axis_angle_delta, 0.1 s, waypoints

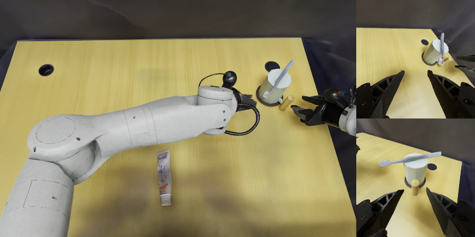R 512 -396 94, 66 40 -64, 52 -86 0, 59. L 519 -180 133, 56 -41 -72, -35 -90 24, 59. Camera 107 7 818, 44 -1 -90, -2 -100 0

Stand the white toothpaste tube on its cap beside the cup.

right position: 0.0 -0.1 0.0; rotation: 0.83 -0.12 -0.54 0.8; gripper: 6.0
left position: -5.0 7.1 -2.5; rotation: 0.27 0.83 0.48 14.8; gripper: 6.0
